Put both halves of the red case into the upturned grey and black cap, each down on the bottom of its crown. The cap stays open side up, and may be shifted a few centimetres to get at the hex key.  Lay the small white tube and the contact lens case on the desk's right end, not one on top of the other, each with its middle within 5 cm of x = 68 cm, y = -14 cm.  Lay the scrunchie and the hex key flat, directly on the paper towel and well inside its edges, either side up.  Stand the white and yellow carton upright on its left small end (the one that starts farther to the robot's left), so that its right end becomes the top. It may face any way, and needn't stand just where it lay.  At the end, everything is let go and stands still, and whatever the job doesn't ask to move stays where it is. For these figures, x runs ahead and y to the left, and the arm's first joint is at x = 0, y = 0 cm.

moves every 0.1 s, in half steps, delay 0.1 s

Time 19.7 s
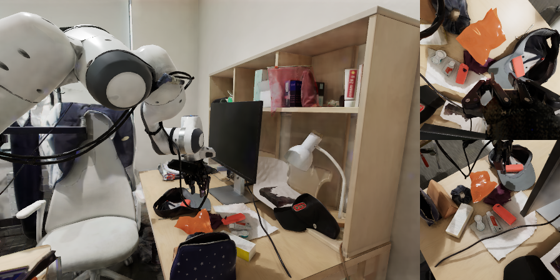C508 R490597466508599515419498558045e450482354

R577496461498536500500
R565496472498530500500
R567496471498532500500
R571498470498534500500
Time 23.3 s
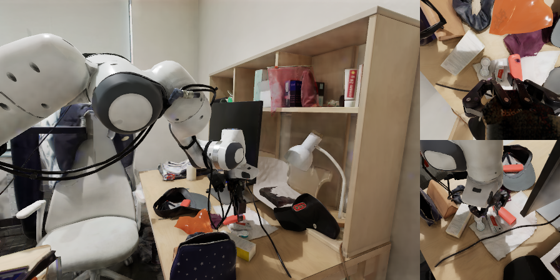C508 R530608442511599503478499598040e457494353

R495496497
R495496497
R495496497
R495496497
R495496497
R495496497
R495496497
R495498497
R497498495
R497498495
R499498496
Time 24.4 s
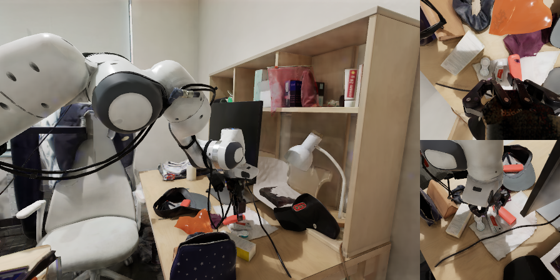C508 R530608442512599503478500598040e457493353

R499500496
hold
hold
hold
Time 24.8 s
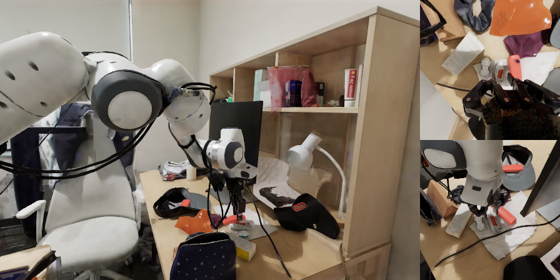C508 R530608441511599503478500598040e457493353

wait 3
R500518502
R502534502500498500500
R502538502
R505546505
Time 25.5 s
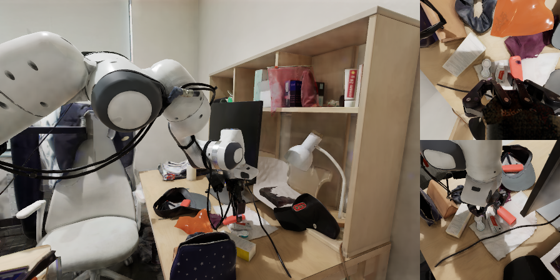C508 R529609440511599502478501598040e457493353

R508548509
R508546510
R509542512
R511538514
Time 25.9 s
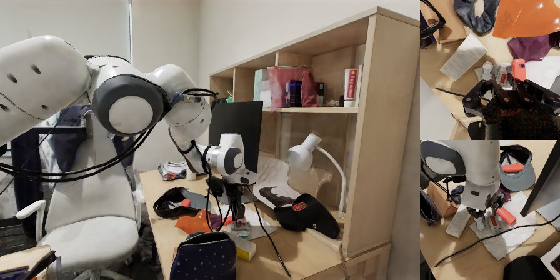C508 R529614440510599502477500597040e458495353

R511536514
R514536515
R514534515
R514530515
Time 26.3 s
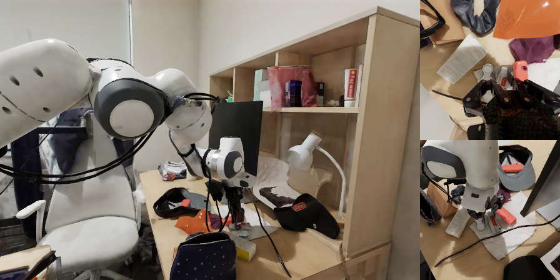C508 R528616439510599502477500597040e458496353

R516526515
R516524515
R516524515
R516524515
R516524515
R515524513
